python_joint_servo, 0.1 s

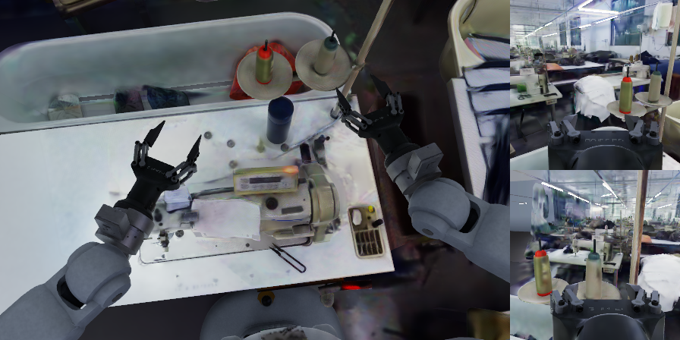R joints -141 -9 94 133 89 0 34, 542 -211 416, 95 27 -18, 27 -96 0, 75. L joints 148 -2 -105 -141 -90 9 -23, 478 141 429, 86 -47 -20, -48 -88 0, 76. Camera 179 35 1170, 27 -3 -96, -12 -99 0
right.servo_j([-2.469, -0.150, 1.648, 2.328, 1.561, -0.003, 0.599])
right.gripper.move(0.075)
left.servo_j([2.592, -0.036, -1.833, -2.467, -1.564, 0.151, -0.402])
left.gripper.move(0.076)

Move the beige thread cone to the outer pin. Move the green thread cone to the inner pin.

right.servo_j([-2.488, -0.265, 1.648, 2.260, 1.584, 0.035, 0.634])
left.servo_j([2.606, 0.087, -1.820, -2.438, -1.574, 0.109, -0.485])
left.gripper.move(0.075)
